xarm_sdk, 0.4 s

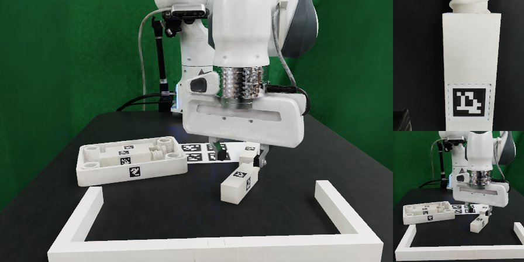R 489 17 62, 0 0 -100, 55 84 0, 55. Camera 1018 -99 274, -95 8 -29, 9 100 -2
arm.set_servo_cartesian([489.3, 16.6, 62.4, 180.0, -0.1, 146.6])
arm.set_gripper_position(588)

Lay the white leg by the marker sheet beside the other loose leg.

arm.set_servo_cartesian([486.2, 19.3, 40.0, 180.0, -0.2, 146.6])
arm.set_gripper_position(601)
